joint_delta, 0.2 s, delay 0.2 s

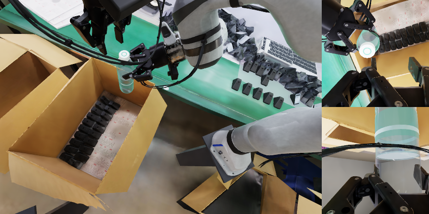R joints -3 -10 38 -145 103 138 -126, 393 -70 272, 16 85 -50, -98 18 -1, 56. L joints -10 20 -55 -81 16 93 -93, 368 -37 424, 0 0 -100, -50 87 0, 52. Camera 75 -1 715, 29 -29 -91, -36 -91 18

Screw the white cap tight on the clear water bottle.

R514502515509492498506460 L500500500500500500500501
